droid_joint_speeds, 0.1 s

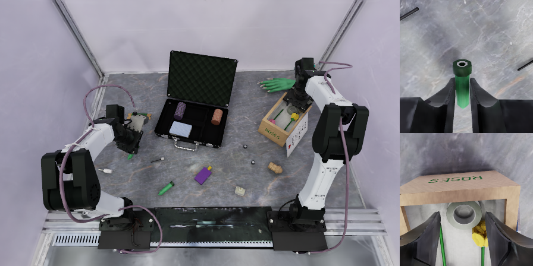R joints -4 118 96 -45 19 37, 459 -374 87, 35 -35 -87, -71 -71 1, 54. L joints 5 86 50 -37 10 30, 275 317 41, 29 -15 -95, -45 -89 0, 16. Camera -112 15 859, 49 3 -87, 1 -100 -3

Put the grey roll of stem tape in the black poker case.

[0.00, 0.00, 0.00, 0.00, 0.00, 0.00, 0.40, 0.00, 0.00, 0.00, 0.00, 0.00, 0.00, 1.00]
